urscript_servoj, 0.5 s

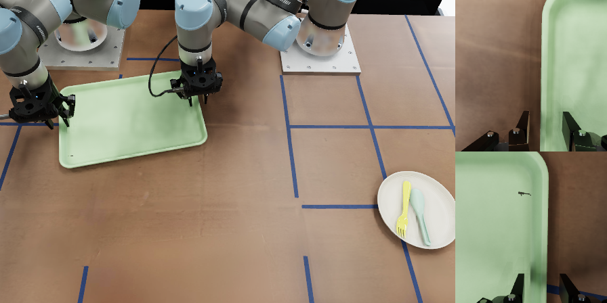R joints 66 -94 148 -146 -89 -36, 330 -372 31, 0 0 -100, 21 -98 0, 36. L joints -131 -104 -129 -38 90 -53, 250 -13 31, 0 0 -100, 21 -98 0, 36. Camera 857 17 801, -50 6 -87, 2 100 5
servoj([1.1557, -1.6336, 2.5887, -2.5473, -1.5466, -0.6326]) # right
rq_move(151) # right
servoj([-2.2795, -1.8112, -2.2465, -0.6587, 1.5732, -0.9230]) # left
rq_move(151) # left

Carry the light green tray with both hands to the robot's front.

servoj([1.1560, -1.5961, 2.5987, -2.5921, -1.5485, -0.6329]) # right
rq_move(212) # right
servoj([-2.2795, -1.8351, -2.2538, -0.6275, 1.5731, -0.9230]) # left
rq_move(211) # left
